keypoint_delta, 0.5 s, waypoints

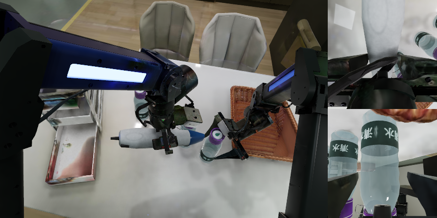R 175 598 297, -81 52 -28, 32 -1 -95, 78. L 11 500 275, 5 100 1, -16 0 99, 54. Camera 693, 2 80 60, 100 -3 0

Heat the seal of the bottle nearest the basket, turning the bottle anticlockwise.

R506506491507500545475503528 L500500500506500460494500540
